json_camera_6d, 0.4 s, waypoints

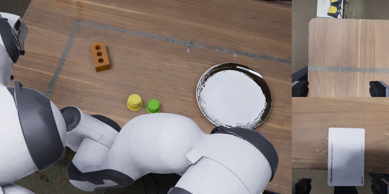R -182 163 1038, 3 39 92, 98 15 -9, 78. L -387 -97 954, 0 40 92, 23 -89 39, 77. Camera 1042, 0 -40 -92
{"right": {"position": [-0.182, 0.163, 1.038], "rotation": [0.176, -0.908, 0.379, 0.984, 0.151, -0.095], "gripper": 0.078}, "left": {"position": [-0.387, -0.097, 0.954], "rotation": [-0.973, -0.211, 0.092, 0.230, -0.893, 0.387], "gripper": 0.077}}

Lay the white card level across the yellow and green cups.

{"right": {"position": [-0.176, 0.176, 1.041], "rotation": [0.198, -0.901, 0.387, 0.980, 0.180, -0.082], "gripper": 0.078}, "left": {"position": [-0.387, -0.097, 0.954], "rotation": [-0.973, -0.211, 0.091, 0.230, -0.893, 0.386], "gripper": 0.078}}
